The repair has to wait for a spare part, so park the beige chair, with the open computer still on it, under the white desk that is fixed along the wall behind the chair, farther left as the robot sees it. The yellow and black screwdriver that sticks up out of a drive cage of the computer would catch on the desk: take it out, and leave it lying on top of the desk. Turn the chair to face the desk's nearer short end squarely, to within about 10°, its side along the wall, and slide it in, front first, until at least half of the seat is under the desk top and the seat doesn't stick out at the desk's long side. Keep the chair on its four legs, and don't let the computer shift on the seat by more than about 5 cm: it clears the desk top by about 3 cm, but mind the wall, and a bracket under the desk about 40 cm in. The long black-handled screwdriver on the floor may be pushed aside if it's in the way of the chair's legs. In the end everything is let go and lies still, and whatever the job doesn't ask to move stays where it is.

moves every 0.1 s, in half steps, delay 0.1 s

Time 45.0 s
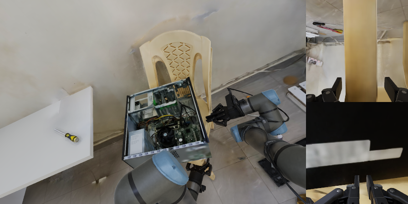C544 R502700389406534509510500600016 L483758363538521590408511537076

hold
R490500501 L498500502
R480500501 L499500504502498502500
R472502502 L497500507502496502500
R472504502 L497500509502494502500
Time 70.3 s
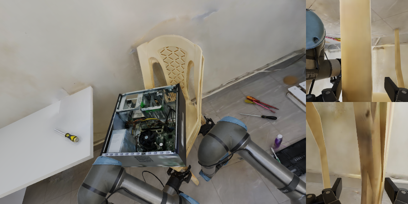C544 R489766437473509596595488528077 L454762358547527584412510546076

R488500498 L494500501
R488500498 L494500503
R488498498 L494502503
R488498498 L494500503
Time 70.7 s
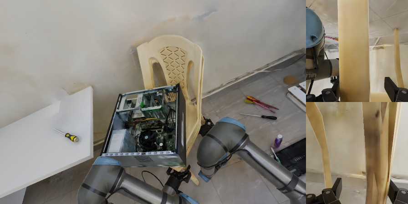C544 R487766436473509596595488528077 L453762358547527584412510546076

R486496498 L494500501
R481496497 L494500501
R479496495 L492502501
R479496493 L490502500
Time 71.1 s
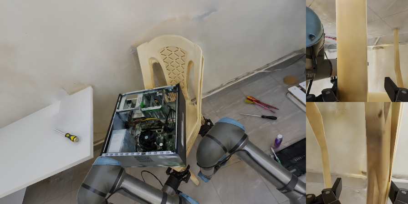C544 R487766436474509596596488527077 L452761358547527584412510546076

R477496493 L488502500
R476494491 L486502498
R478496491502496500500 L486502500500502500500
R476496491 L484502498
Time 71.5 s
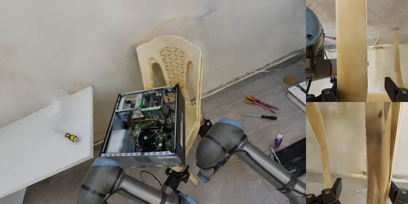C544 R486766436474509596596488527077 L451761358547527584412510547077

R476496491 L484502498500504500500
R478498491 L482502499
R478498491 L482502499500504500500
R478498491500496500500 L480502499
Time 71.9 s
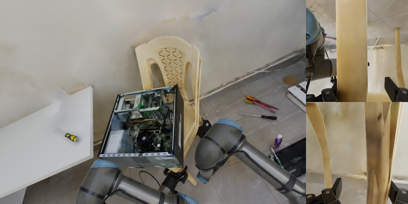C544 R484765435474509596595487527077 L449761358549527583413510549077

R478498489 L477502497502504500500
R478498489 L475502498502504500500
R476498489 L475502498502506500500
R500500500500500500500 L500500500500500500500
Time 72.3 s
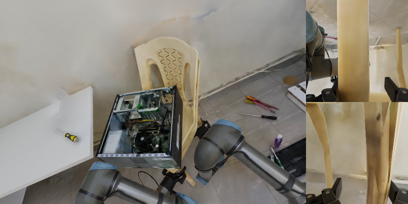C544 R482765433473509596595487528077 L447761357551527582414510550076

L500500500
R515500508 L525498502
R509500505 L514500502
R507500503 L506500501
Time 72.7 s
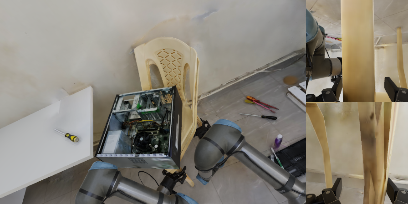C544 R483765434473509596595487528077 L448761357551527582414510550076

hold
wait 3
R500504502 L500506498502510500500
R505508503 L497510494502522502500
R501506504 L497510494502518502500
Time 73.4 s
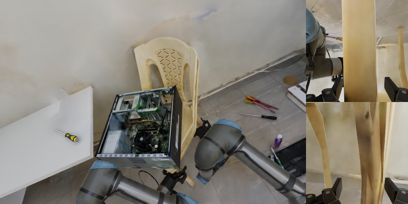C544 R483766434473509596595487528077 L448761357554526580416510553076

R496502501 L496504499500508500500
R492498499 L496500501
R490498498 L494500503
R490496500 L496500501
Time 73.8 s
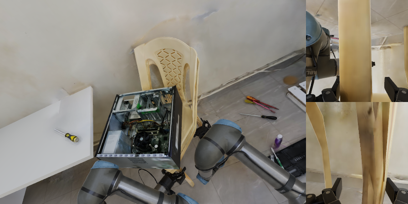C544 R482766434473509596595487528077 L447762357558526577419510558076

R490496500 L494500503
R490494500 L496498501
R490494500 L494498503
R490494500 L494498501
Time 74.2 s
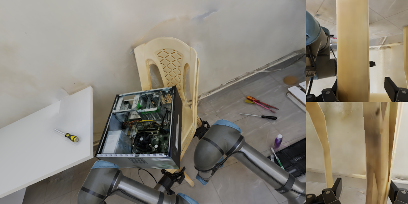C544 R481766434473509596595487528077 L446762357558526577419510558076

R490494500 L490500500502502500500
R487494496500498500500 L488500498502504500500
R485494494 L488502498
R483494493 L484500498500504500500
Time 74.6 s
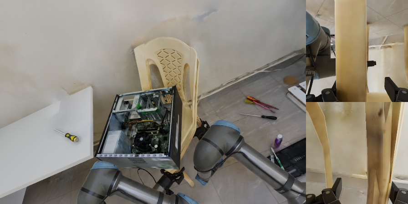C544 R481766434473509596595487528077 L445761357560525576420510559077

R481494493 L482500499500504500500
R481494493500496500500 L480500499502506500500
R481496493 L480500499502504500500
R480496491 L480500499502504500500
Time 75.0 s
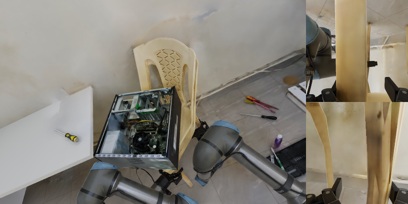C544 R479766432473509596595486528077 L443761357562525574422510562077

R500500500 L500500500
R500500500500500500500 L500500500500500500500
R511500508 L514498500
R509500505 L510500500
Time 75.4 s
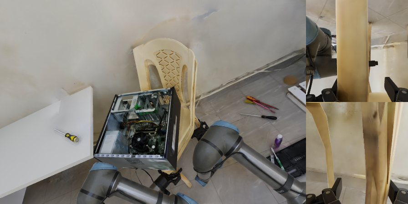C544 R478766432472509596595487529077 L442761357563525573423509563076

R507500505
hold
hold
L499500496498496502500
L499500494496490503500
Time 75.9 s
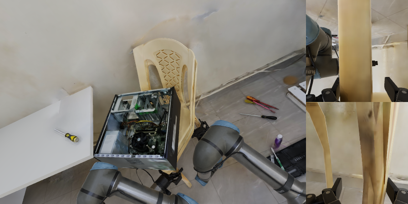C544 R479765433473509596595486528077 L443761357563525574423510563076

L495500491491480505500
L493502491489476506500
L491500491489476508500
L491500493493482505500
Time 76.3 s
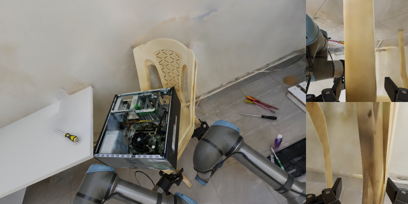C544 R479766433473509596595486528077 L443761355553531579416510553076

R504504499 L492500499496490503500
R508508499500496502500 L492502503
R502506498 L493500505
R493502497 L492500503
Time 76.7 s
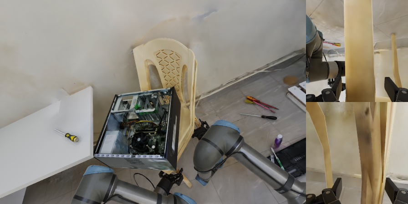C544 R480766433472509595595487529077 L441761355547534581412510547076

R487498496 L492498503
R485496496 L492498503
R485494496 L492498503
R484492498 L492498501
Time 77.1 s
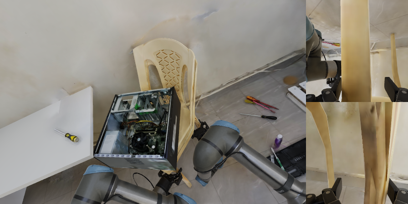C544 R478766432471509595594487530077 L440761355547534581412510547076

R488494498 L492498501
R487494496 L490498500
R485496494 L488500500
R483496493 L486500498
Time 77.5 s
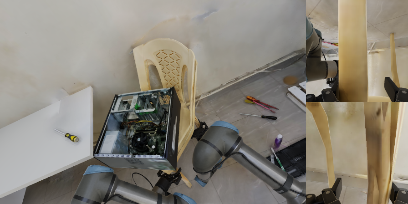C544 R477766432472509596595487529077 L439761355548534581412510547076

R480496491 L484500498500502500500
R478496489 L482500499
R478496489 L480500499502504500500
R478496489500496500500 L478500499
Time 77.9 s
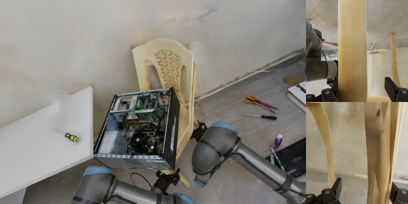C544 R476766431472509596595487529077 L437761355549534580413510548077

R478496489 L478498499502504500500
R478496489 L478498499502504500500
R478496489 L475498498
R478496489500496500500 L475498498504502497500
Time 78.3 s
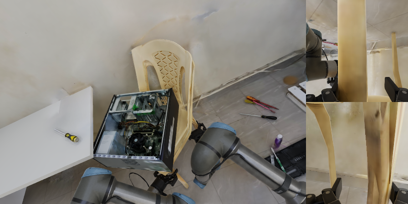C544 R474766430471509595594487530077 L433760355551533579415510551077

R478496489 L473500498
R478496489 L474500500504502497500
R478496487 L474498500
R478496487500496500500 L476498500504502499500
